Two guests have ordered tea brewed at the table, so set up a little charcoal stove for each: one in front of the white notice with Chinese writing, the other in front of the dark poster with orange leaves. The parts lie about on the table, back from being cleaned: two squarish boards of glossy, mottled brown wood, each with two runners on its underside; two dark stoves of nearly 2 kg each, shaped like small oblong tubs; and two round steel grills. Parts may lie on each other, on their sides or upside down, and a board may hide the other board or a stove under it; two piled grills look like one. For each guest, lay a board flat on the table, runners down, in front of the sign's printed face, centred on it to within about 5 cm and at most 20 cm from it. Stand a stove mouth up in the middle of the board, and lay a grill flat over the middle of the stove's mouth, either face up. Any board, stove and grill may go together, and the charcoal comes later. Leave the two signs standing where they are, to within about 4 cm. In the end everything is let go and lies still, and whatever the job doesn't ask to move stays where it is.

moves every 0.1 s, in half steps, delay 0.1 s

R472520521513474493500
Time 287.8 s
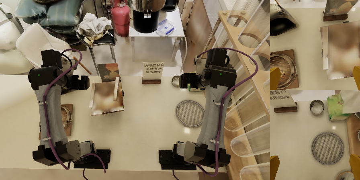C559 R565650350500587550600502497093 L427651351500587549600501498093

R442540540529446487500
R411556556546420479492
R399540569564406477492
R389524574580400473491
R381518575590396472495
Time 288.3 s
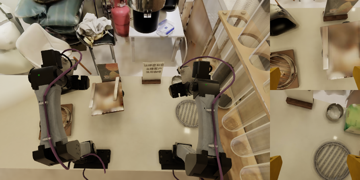C559 R550668354484580557592492538084 L427651351500587549600501498093

R372516562595394470493
R367508550601394471495
R367498534607398470494
R367490520612402474500
R373480501614408476500
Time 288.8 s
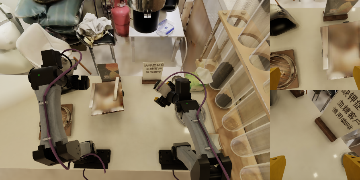C559 R526686358452558566550456575074 L427651351500587549600501498093

R380472489614414480500
R389466478613422484500
R396468469611426486500
R407470460606434491500
R416466453604438493500
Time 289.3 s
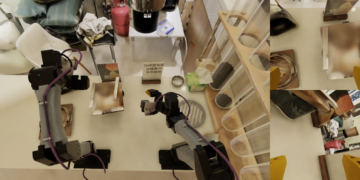C559 R506694351425533558508418557074 L427651351500587549600501498093

R424460446602442497500
R428458443600446499500
R425466462587458503500
R421472480571468506500
R445462496555480508500
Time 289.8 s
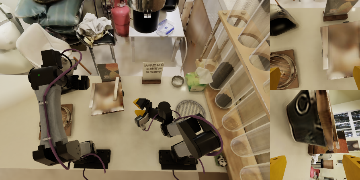C559 R491700341410517540491403521074 L427651351500587549600501498093

R470448505543492511500
R488434515537498512500
R493448513527500509500
R495462513519500508500
R495466511517500506500
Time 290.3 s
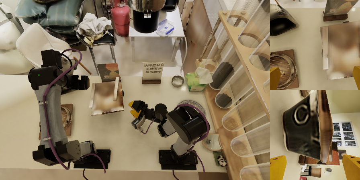C559 R488698340408511538492401508074 L427651351500587549600501498093

R495468511515500506500
R495470509513500505500
R495470509513500505500
R495472509513500505500
R495472511513500507500
R495472511513500505500
R495472511513500505500
R495472509513500505500
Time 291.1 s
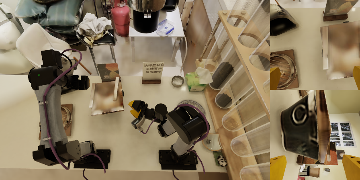C559 R488697341408510538493401507074 L427651351500587549600501498093

R495474509513500505500
R495474509513500505500
R495474509511500505500
R495474509511500505500
R497474510511502505500
R497474510511502505500
R497474510511502505500
R495474509511500505500
R495474509511500505500
R497474508511500505500
R497476506511500505500
R497476506511500505500
R475472515511500505494
R454468525511502505494
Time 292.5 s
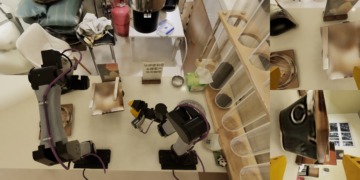C559 R487696341408509538493400506071 L427651351500587549600501498093

R439468533510502503489
R442484536504504500492
R451506535498506496483
R457518533493508495487
R472520523493506495493
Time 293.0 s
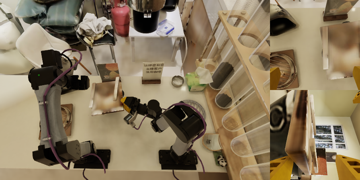C559 R476691345407504536496400500048 L427651351500587549600501498093

R484510520498506496500
R496508515498506498460
R495510511496504496460
R495504511500504498472
R495492509502502502480
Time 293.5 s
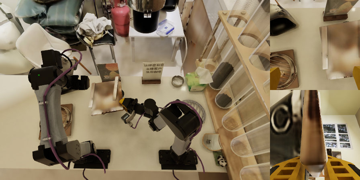C559 R474693347408507538494400503020 L427651351500587549600501498093

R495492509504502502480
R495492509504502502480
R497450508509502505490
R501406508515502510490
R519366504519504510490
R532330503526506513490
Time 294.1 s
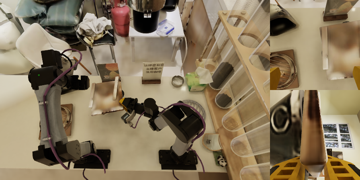C559 R475691346408511537491401506020 L427651351500587549600501498093

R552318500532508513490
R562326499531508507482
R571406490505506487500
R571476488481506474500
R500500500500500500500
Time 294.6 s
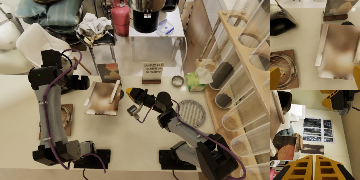C559 R489658346411497546497401487000 L427651351500587549600501498093

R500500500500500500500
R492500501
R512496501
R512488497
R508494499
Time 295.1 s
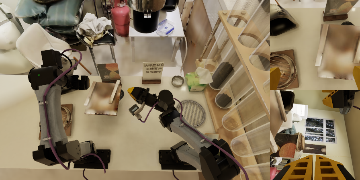C559 R488658346411497545497401487000 L427651351500587549600501498093

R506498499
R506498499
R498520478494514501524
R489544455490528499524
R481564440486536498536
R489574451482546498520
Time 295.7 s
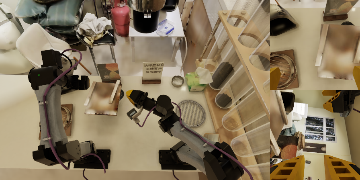C559 R484662336412497547497401488032 L427651351500587549600501498093

R499580472481554496526
R504584479480558498516
R504582481484560500522
R504578481487562505514
R503568490491560509517
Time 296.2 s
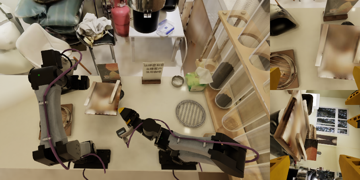C559 R476683323423513563484401501071 L427651351500587549600501498093

R502554500494558517510
R499526530497548525506
R493506551499536528500
R482476560501524532500
R469462564501516532500
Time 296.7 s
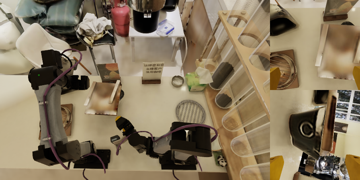C559 R474699325439519577478403507081 L427651351500587549600501498093

R462460556503508530500
R457470551503502524500
R457480545500498518500
R454482543502496516500
R465480528501496514500
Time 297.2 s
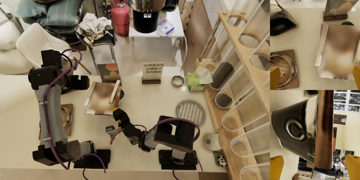C559 R469697336443514581487401507081 L427651351500587549600501498093

R475482515501496512500
R486482503501496510500
R488482505501498510500
R490482505501498510500
R490482505501498510500
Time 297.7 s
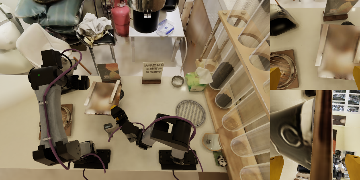C559 R467697337442513580487401507081 L427651351500587549600501498093

R490482505501500510500
R493482507501500510500
R493482507501500510500
R493482507501500510500
R493482507501500510500
R493482507501500510500
R492484505501500510500
R494486503501500508500
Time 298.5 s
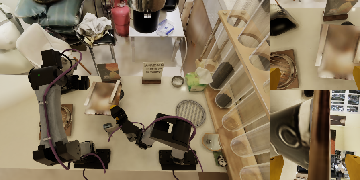C559 R466696337441512580489401507081 L427651351500587549600501498093

R496492500
hold
hold
hold
hold
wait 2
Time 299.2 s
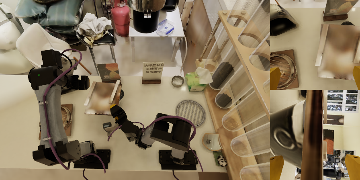C559 R466695338441511580491401507081 L427651351500587549600501498093

hold
hold
hold
R498504502500500500478
R496506502500500500478
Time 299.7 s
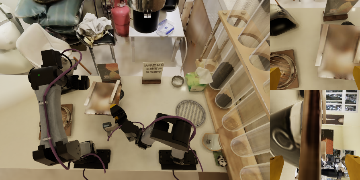C559 R466694338441510580492401507072 L427651351500587549600501498093

R496506504500500500460
R498504504500500500460
R500500502500500500460
R502500502500500500473
R504512502497500494479
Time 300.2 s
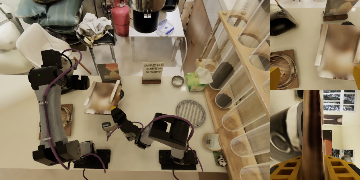C559 R465694338441508580494400506021 L427651351500587549600501498093

R506514501497500494479
R506514501497500494479
R506514501
R506514501
R506514501
R506512501
R506512499
R506512499
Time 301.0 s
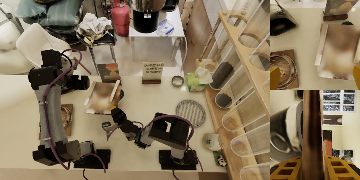C559 R465694338440508580494400506021 L427651351500587549600501498093

R506512499
R506512499
R506512499
R506512499
R506512499
R506512499
R504512500
R504512500
R504512500
R504512500
R504512500
R504512500
R504512500
R504512500
R504476500500502502490
R504440502503502510490
R506410501503502514490
R506382501508502519490
R531358505511498525490
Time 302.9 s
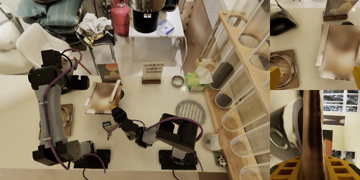C559 R467691338441514579489401509021 L427651351500587549600501498093

R549334507514492533490
R571314506518488538490
R581302501523484544490
R582312493524480538490
R581330489525474527490
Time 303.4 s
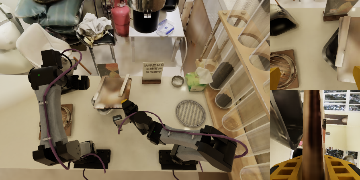C559 R485675341439515578491401512021 L427651351500587549600501498093

R579350486518474516490
R575362484513476509490
R563364485502480502490
R553348488500484504490
R546342495494492503490
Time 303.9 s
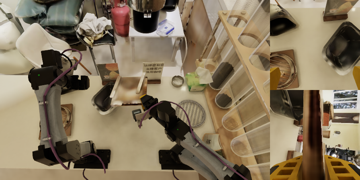C559 R507672342441535573484407533021 L427651351500587549600501498093

R544348499488500501490
R541368506478508498490
R540392514467516493490
R542414518454530499490
R546426519446544504490
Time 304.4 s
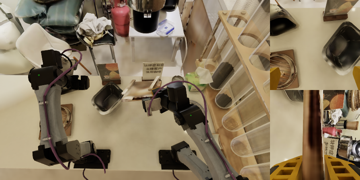C559 R520662342456567560483428568021 L427651351500587549600501498093

R547432521448562518490
R545438523450578525490
R535446526458590537490
R527450529463598544490
R516452535471606551490
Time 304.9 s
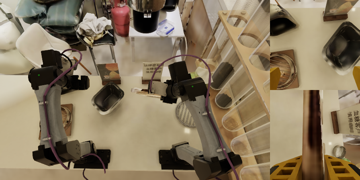C559 R531661342475589537531471591021 L427651351500587549600501498093

R508452539480610556490
R499454544488614560490
R493454549493616563490
R486456554495614567490
R484460558498612571490
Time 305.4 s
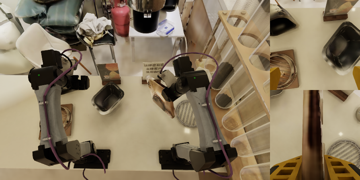C559 R536662342478592531589506545021 L427651351500587549600501498093

R481468562500606574490 L536528494493514507495
R479478567504600578490 L569556489485528514495
R477482569515590583490 L597580484480538520491
R476476573525582588490 L597578484484538524494
R472470575542564590490 L587572487491534529491
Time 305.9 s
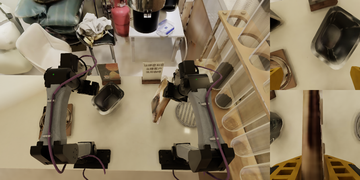C559 R538672342468589532586541471021 L443663349504593536597506475084

R468468580554548589490 L584570491495532531494
R465466582565530586490 L584570493499532532495
R465458582575518578490 L584572497502532534500
R470456578576508570490 L579580502504530534500
R476452573577504562490 L575588506506530534500
